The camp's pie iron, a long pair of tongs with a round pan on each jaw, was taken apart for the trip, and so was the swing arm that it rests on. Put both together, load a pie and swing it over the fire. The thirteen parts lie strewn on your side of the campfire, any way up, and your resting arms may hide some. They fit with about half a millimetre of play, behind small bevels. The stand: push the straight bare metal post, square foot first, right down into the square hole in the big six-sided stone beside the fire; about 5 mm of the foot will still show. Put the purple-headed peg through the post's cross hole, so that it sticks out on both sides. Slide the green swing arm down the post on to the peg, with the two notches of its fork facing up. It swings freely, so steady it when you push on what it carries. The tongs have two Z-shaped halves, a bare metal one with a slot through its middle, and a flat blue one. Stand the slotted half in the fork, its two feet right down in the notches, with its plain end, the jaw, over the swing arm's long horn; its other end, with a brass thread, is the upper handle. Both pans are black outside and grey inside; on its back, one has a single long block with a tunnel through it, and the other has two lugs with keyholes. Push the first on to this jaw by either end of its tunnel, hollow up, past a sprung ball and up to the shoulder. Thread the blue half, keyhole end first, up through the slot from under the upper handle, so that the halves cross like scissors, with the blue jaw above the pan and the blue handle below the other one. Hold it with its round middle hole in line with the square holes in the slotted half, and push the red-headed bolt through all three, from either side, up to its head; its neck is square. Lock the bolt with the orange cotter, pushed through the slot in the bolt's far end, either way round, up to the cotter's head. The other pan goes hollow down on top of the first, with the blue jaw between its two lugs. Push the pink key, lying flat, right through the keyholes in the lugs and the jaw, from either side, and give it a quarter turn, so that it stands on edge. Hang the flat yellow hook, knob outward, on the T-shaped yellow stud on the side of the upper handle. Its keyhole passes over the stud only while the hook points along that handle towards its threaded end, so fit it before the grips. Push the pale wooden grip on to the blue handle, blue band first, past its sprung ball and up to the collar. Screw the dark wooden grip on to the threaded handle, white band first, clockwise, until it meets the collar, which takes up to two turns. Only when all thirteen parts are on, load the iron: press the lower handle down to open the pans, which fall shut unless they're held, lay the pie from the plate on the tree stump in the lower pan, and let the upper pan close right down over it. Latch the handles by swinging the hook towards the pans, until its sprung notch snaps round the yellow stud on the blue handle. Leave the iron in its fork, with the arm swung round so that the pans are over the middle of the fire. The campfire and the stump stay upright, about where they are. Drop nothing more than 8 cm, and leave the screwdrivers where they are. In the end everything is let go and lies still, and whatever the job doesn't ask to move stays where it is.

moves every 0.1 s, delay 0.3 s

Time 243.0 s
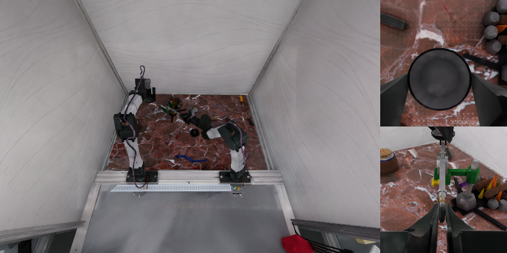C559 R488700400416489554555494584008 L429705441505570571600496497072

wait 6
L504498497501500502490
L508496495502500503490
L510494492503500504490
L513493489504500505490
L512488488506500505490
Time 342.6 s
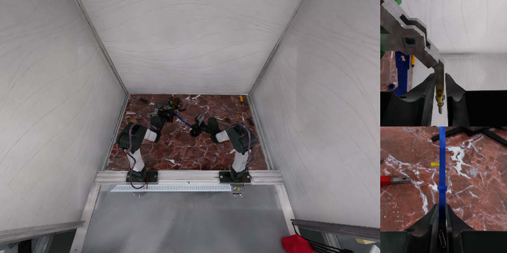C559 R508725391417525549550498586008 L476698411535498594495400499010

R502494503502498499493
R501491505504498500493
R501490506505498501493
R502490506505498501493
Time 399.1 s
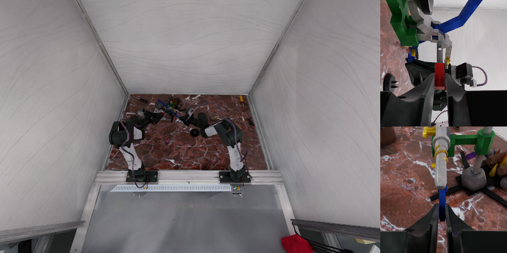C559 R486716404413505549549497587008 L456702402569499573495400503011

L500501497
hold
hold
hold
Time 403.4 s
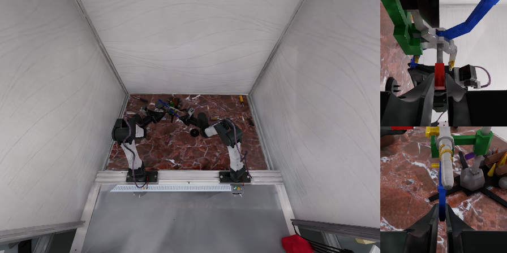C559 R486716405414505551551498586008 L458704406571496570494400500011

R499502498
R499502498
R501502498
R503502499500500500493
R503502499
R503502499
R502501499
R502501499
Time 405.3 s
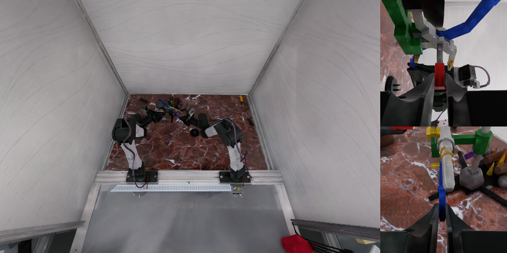C559 R487716404414504551551498586008 L459703406572496569495400500011

R500501498 L498499502
L498499502
L498499502
L499500504499497501490
L501501507499496502490
L502502508498495503490
L503502511498494503490
L500500500500500500490
L500500500
L499500499
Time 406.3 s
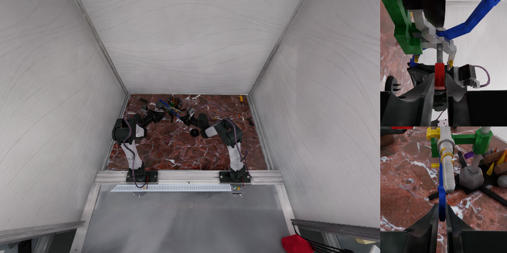C559 R487716404414504551551498586008 L460703406573496569495400500011

L499500498
L498500498
L498500497
L497500496
L497500496
L496500495
L496500495
L496499495
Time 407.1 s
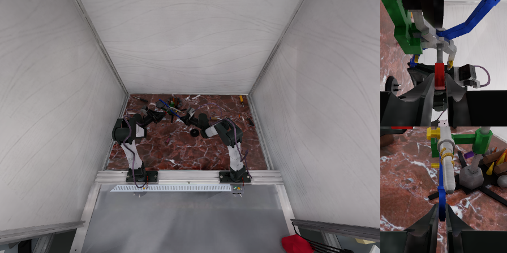C559 R487717404414504551551498586008 L460704405572496569495400500011

L498499495
L498499495
L495500497499501500490
L493502498497502500490
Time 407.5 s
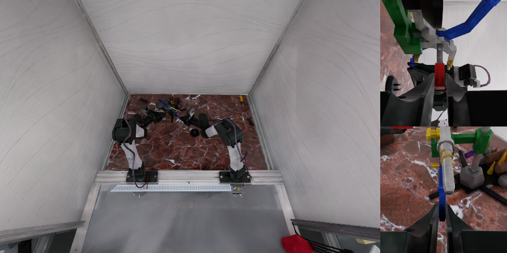C559 R487717404414504551551498586008 L460704405572496569495400500011

L491503499496503500490
L500500500500500500490
L500500500
hold
L498500501
L498500501
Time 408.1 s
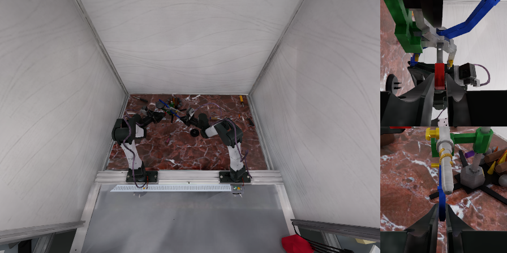C559 R487717404414504551551498586008 L459704405573496568495400500011

R501501500 L498500501
R502502499
R502502499
R502502499
R502501499
R502501499
R502501499
R502501499
R502501499
R502501499
R502502499
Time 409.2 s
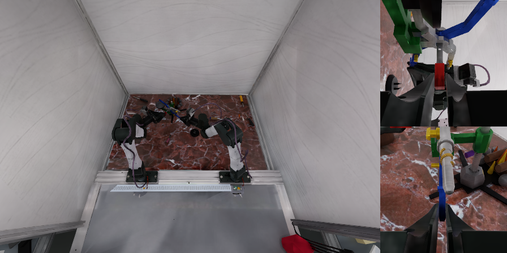C559 R487717404414504551551498586008 L459704405573496569495400500011

R503502499
R503502499
R503502499
R503502499
R503502499
R503502499
R503502499
R503502499
R503502499
R503502499 L502500502500499501490
R503502499 L504500505500498502490
R503502499 L504500506500497503490
R503502499 L505500507500496504490
R503502499 L505499510500495504490
R503502499 L500500500500500500490
R502502499 L500500500
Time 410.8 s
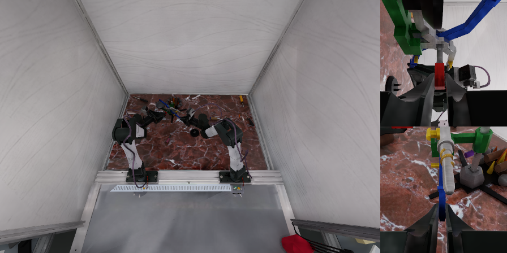C559 R487717404414504551551498586008 L460704405572496569495400499011

R502502499 L500500499
R502502499
R502502499
R502502499 L499498500500501502490
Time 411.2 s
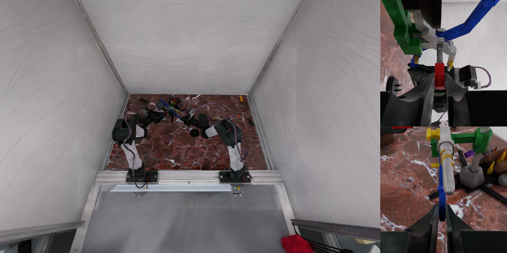C559 R488717404414504551551498586008 L460704405572497569496400500011

R502502499 L497497501499501503490
R502502500 L496496501499501504490
R502502499 L496495502498501504490
R502502499 L496495502498502504490
R502502500 L498498501497501504490
R502502499 L499501500497499503490
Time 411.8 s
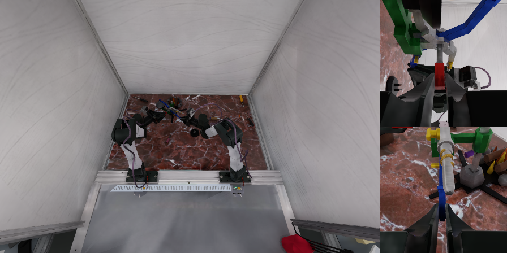C559 R488717404414504551551498586008 L460704405572498570496400501011

R502502499 L500503499497498503490
R502502499 L501506498497497503490
R502502499 L501507497497497502490
R502502500 L502509498498496500490
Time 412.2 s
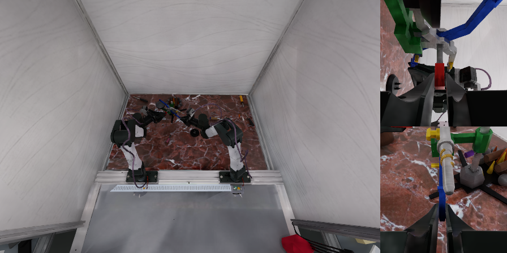C559 R488717404414504551551498586008 L460703405572501570498400504011

R502502500 L502511499499496498490
R502502499 L501508501501497498490
R502502500 L501505504502499498490
R502502500 L501503506503500498490
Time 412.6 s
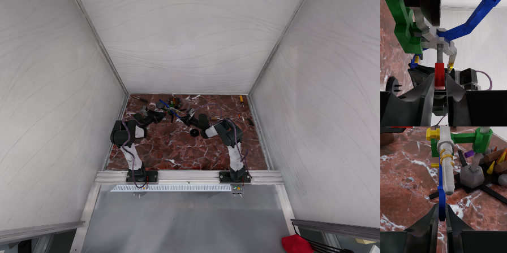C559 R488717404414504551551498586008 L460703405569501572498400503011

R502502499 L500500500500500500490
R502502499
R502502499 L500500499
R502502499
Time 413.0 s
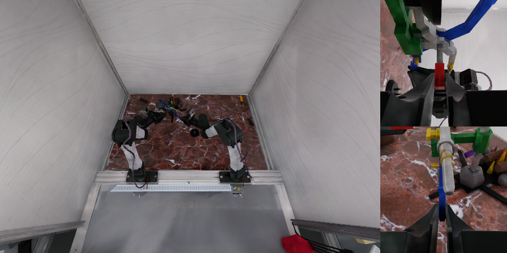C559 R488717404414504551551498586008 L460704405568497573496400500011

R502502499
R503502499
R503502499
R503502499
R503502499
R503502499
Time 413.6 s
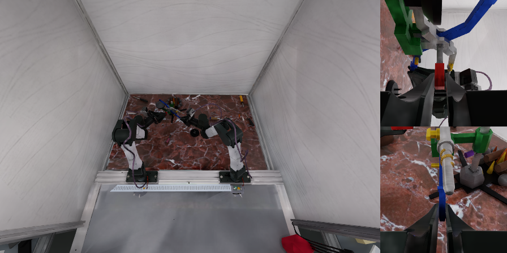C559 R488717404414504551551498586008 L460704405568497573496400500011

R503502499
R503502499
R503502499
R503502499
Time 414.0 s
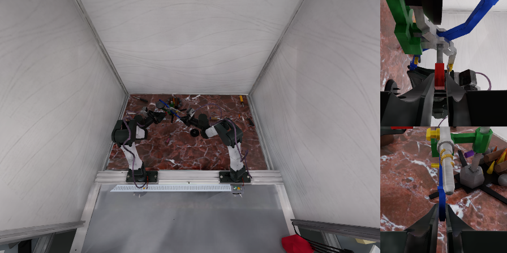C559 R488717404414504551551498586008 L460704405568498574496400502011

R502502499
R502501499
R502501499
R502502499
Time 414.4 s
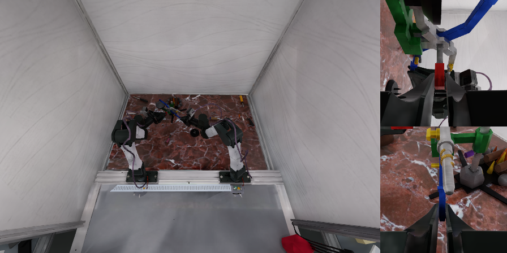C559 R488717404414504551551498586008 L460704405568498574497400501011

R502502499
R502502499
R502501499
R502501499
R502501499
R502502499
R502501499 L500499502501500500490
R502502499 L501497504502499501490
R502502499 L501495506502499502490
R502502499 L502493508503498503490
R502502499 L502493508502498502490
R502502499 L502495510
R502501499 L502498512501498501490
R502501499 L502500514
R502502499 L503502515500499501490
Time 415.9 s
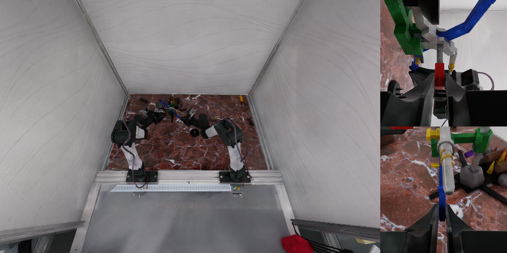C559 R488717404414504551551498586008 L460704405567499574499400500011

R502502499 L504501518
R502502499 L500500500500500500490
R502502499
R502502499
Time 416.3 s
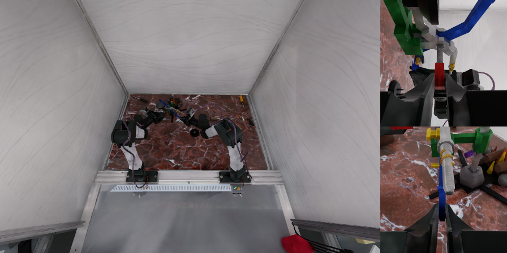C559 R488717404414504551551498586008 L461704405567499574499400500011

R502502499
R502502499
R502502499 L502498499499501502490
R502501499 L502496499498501504490
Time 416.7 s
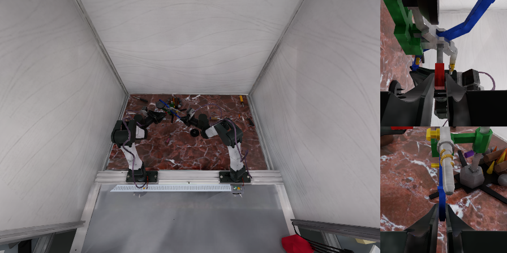C559 R488717404414504552551498586008 L461704405568499574500400500011

R502502499 L501496500497501504490
R502502499 L502496500496502504490
R502502499 L502499499497499501490
R502502499 L502502498497496499490
R502501499 L501503498498496499490
R502502499 L500506499498495498490
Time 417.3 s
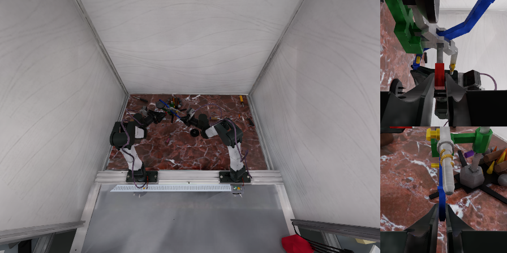C559 R488717404414504552551498586008 L460703405567504574503400503011

R502501499 L500508500498497497490
R502501499 L502511501499498497490
R502502499 L501511501498499497490
R502502499 L502508503500501496490
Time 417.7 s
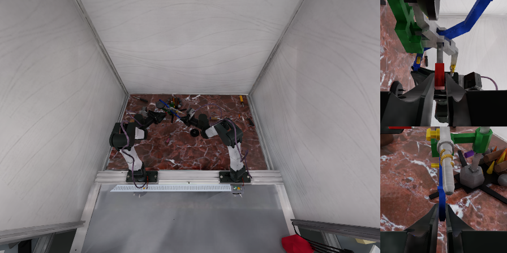C559 R488717404414504552551497586008 L461703404564504577503400503011

R502502499 L503505504501502496490
R502501499 L504502506503503496490
R502502499 L504500506503504496490
R502502499 L501500507503505497490
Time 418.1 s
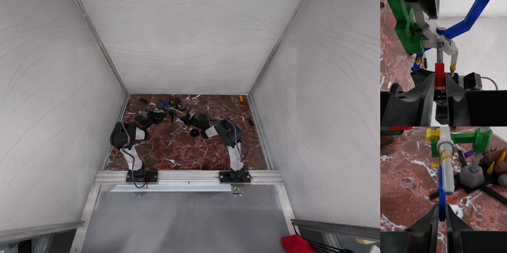C559 R488717404414504552551497586008 L461704404563501578502400500011

R502501499 L499500508502506497490
R502501499 L497500508502506498490
R502501499 L497498508500506499490
R502502499 L497496509499507501490
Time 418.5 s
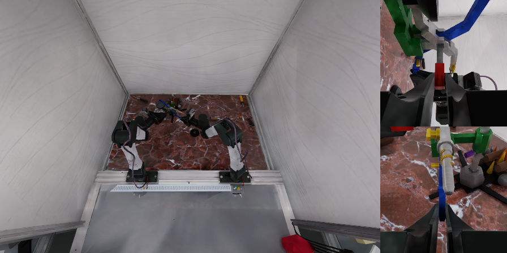C559 R488717404414504552551497586008 L461704405564498577500400497011

R502502499 L498496509497505502490
R502502499 L499495509495504503490
R502501499 L500500500500500500490
R502502499 L500500500500500500490
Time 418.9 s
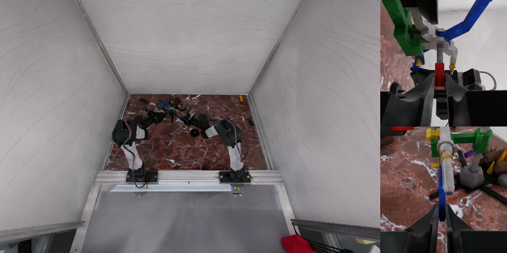C559 R488717404414504552551497586008 L461704405568497574500400497011

R502502499
R502502499
R502501499
R502502499
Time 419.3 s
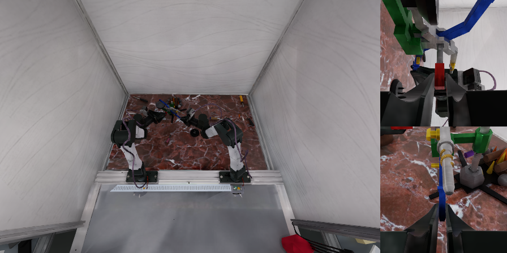C559 R488717404414504552551497586008 L460704405569500573501400499011

R503502499
R503502499
R503502499
R503502499
R503502499
R503502499
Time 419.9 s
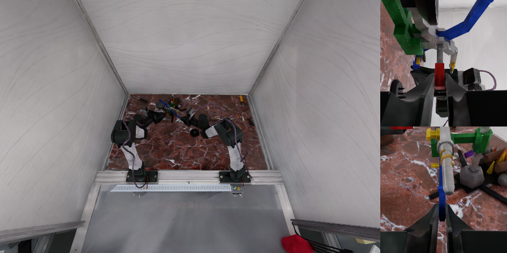C559 R488717404414504552551497586008 L460704405569499573501400498011

R503502499
R503502499
R503502499
R502502499
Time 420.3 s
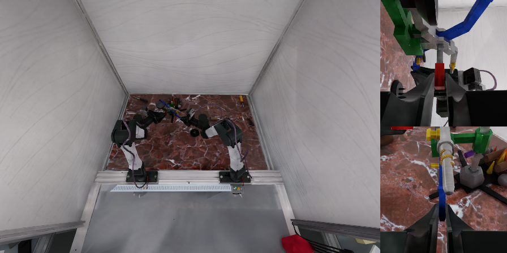C559 R488717404414504552551497586008 L460704405569499573501400498011

R502502499
R502502499
R502502499
R502502499
R502502499
R502502499
R502502499
R502502499
R502502499
R502502499 L500501503499499500490
R502502499 L500503506498499500490
R502502499 L500504508497498500490
R502501499 L500505510496497500490
R502502499 L500500500500500500490
R502502499
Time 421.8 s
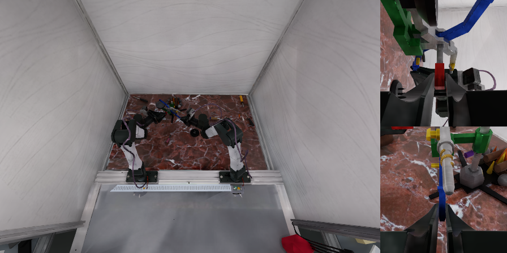C559 R488717404414504552552497586008 L460704405569499572500400498011

R502502499
R502502499
R502502499 L498499501500500501490
R502502499 L496498502500501502490
R502502499 L494497503499501503490
R502502499 L495497503499502503490
R502502499 L495497504499502503490
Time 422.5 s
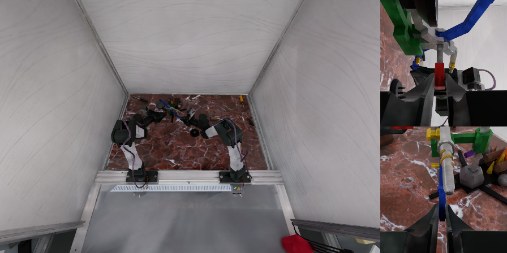C559 R488717404414504552552497586008 L460704405570499572500400498011

R502502499 L497499502498499503490
R502502499 L498502501497497503490
R502502499 L500500500500500500490
R502502499
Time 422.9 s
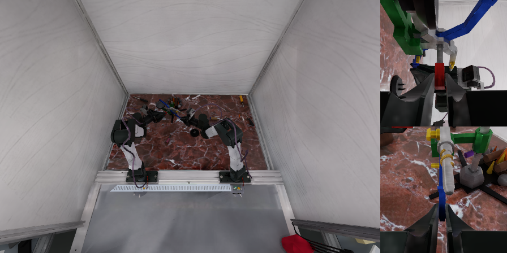C559 R488717404414504552552497586008 L460703405573500569501400500011

R502502499
R502502499
R502502499
R503502499
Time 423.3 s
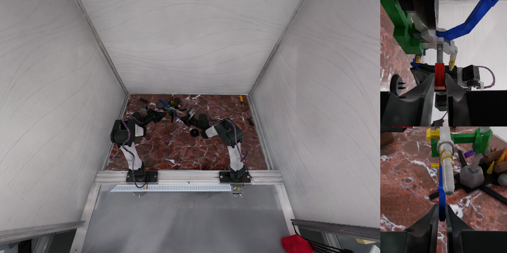C559 R488717404414504552552497586008 L460703405573501568501400500011

R503502499
R503502499
R503502499
R503502499
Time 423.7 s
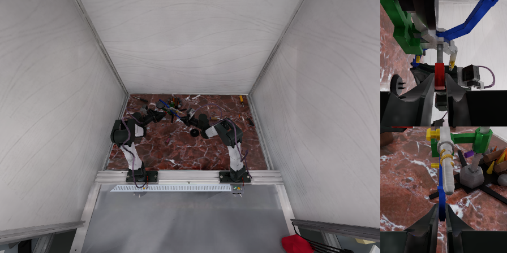C559 R488717404414504552552497586008 L460703405573501568501400500011

R503502499
R503502499
R503502499
R503502499
R503502499
R502502499
R502502499
R502502499
R503502499
R502502499
R503502499
R503502499
R503501499
R503502499
R502502499 L500500503500498500490
R503502499 L501500506500496500490
R503502499 L501500509500495499490
R502502499 L500500510501494499490
R503502499 L501500512501493499490
R503502499 L500500500500500500490
R502502499
R502502499 L500500499
R502502499
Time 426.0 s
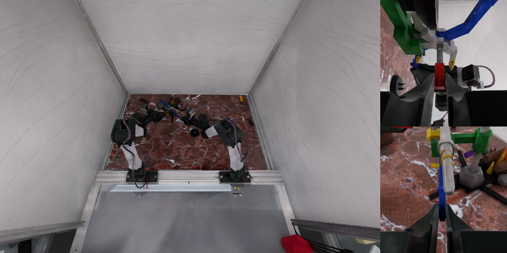C559 R488717404414504552552497586008 L460703405573500568500400499011

R502502499 L499499500499501501490
R503502499 L497497501499501502490
R502502499 L495497501499502503490
R502502499 L500500500500500500490
R502502499 L500500500500500500490
R502502499
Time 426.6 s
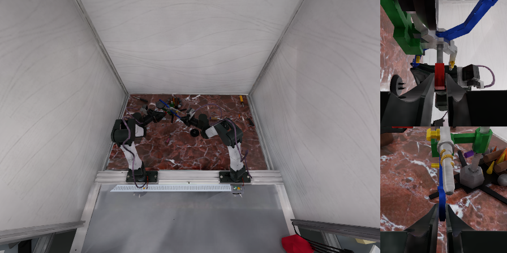C559 R488717404414504552552497586008 L460703405574500568500400499011

R502502499
R502502499
R502502499
R502502499
R502501499
R502501499
R502502498
R502502499
R502502499
R502501499
R502502499
R502502499
R502502499
R502502499
R502502499
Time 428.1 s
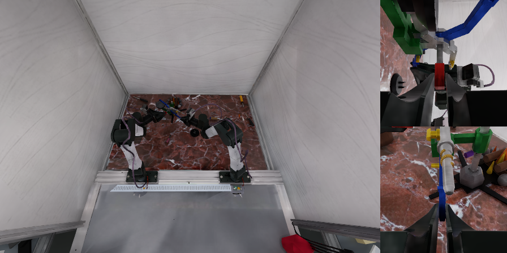C559 R488717404414504552552497586008 L460703405574500567500400500011

R502502499
R502501499
R502502499
R502502499
R502502499
R502502499
R502502499 L501501502499498500490
R502502499 L502503505499497499490
R502502499 L503504507498496499490
R502501499 L501504508498495499490
R502502499 L502504510499494499490
R502502499 L500500500500500500490
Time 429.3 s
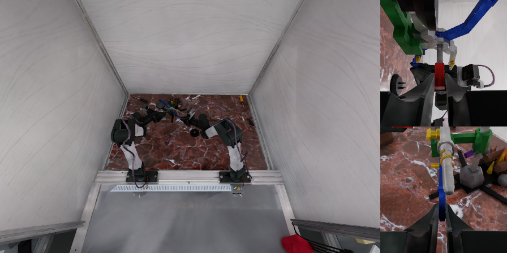C559 R488717404414504552552497586008 L460703405574500568500400499011

R502502499
R502502499
R502502499
R502502499 L499499501
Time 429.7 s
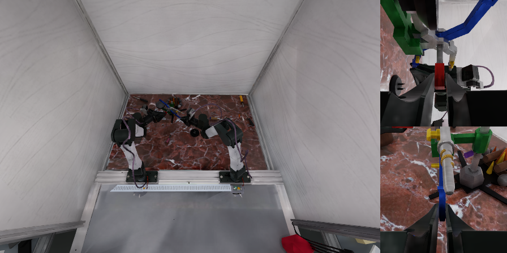C559 R488717404414504552552497586008 L460703405573499568500400499011

R502502499 L497498502499502502490
R502502499 L496497502499502503490
R502502499 L496497503499503503490
R502502499 L500500500500500500490
R502502499
R502502499
R502502499
R502502499
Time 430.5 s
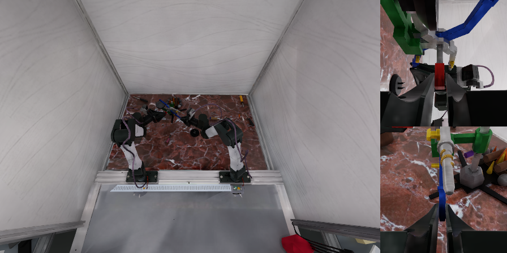C559 R488717404414504552552497586008 L460703405573500568500400500011

R502502499
R502502499
R503502499
R503502499
R503502499
R503502499
R503502499
R503502499
R503502499
R503502499
R503502499
R502502499
R502502499
R502502499
R502501499
R502502499
R502502499
R502502499
R502502499
R502502499
R502501499
R502502499 L500501503499499500490
R502502499 L501503505499497500490
R502502499 L501505508498496500490
R502502499 L501505509498495499490
R502502499 L502505511498494499490
R502502499 L503505514498493499490
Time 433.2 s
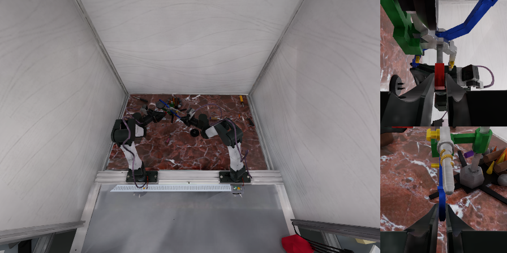C559 R488717404414504552552497586008 L460703405573499568500400499011

R502502499 L503505514498493499490
R502502499 L500500500500500500490
R502502498
R502502498
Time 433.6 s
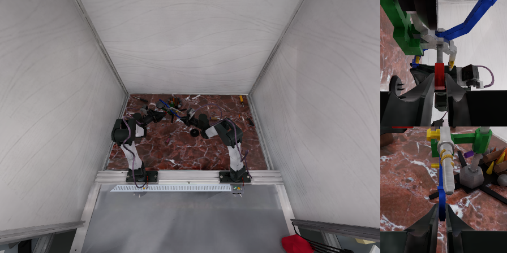C559 R488717404415504552552498585008 L460703406573498568499400498011

R502502498 L502500500
R502502498 L500499501499501501490
R502502498 L497497501498501503490
R502502498 L496496502498501503490
R502502498 L496496502497501504490
R502502499 L497496503497502504490
R502502499 L500500500500500500490
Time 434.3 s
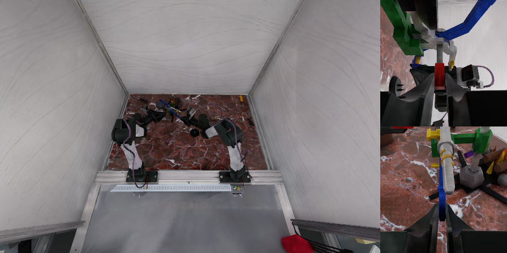C559 R488717404415504552552498585008 L460703406573498568499400498011

R502502499 L500500500500500500490
R502502499
R502502499
R502502499
